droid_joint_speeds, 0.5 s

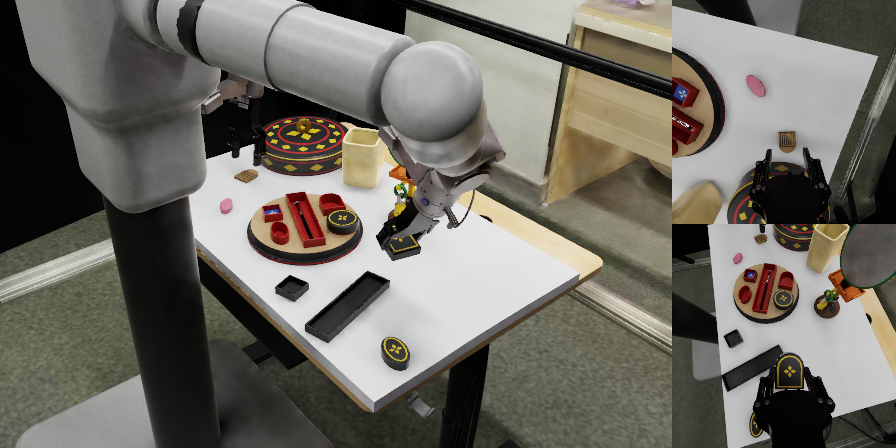R joints 90 79 -129 -108 38 8 33, 313 -242 121, 12 52 -85, 97 -23 0, 52. L joints -45 54 72 -89 31 -42 -71, 330 272 53, -16 -4 -99, -24 97 0, 57. Camera -359 -932 783, 51 66 -55, 79 -61 0

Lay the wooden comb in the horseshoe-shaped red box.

[0.00, 0.00, 0.00, 0.00, 0.00, 0.00, 0.00, 0.85, -0.07, -0.06, 0.21, 0.13, 0.10, 0.02, 0.21, 0.21]
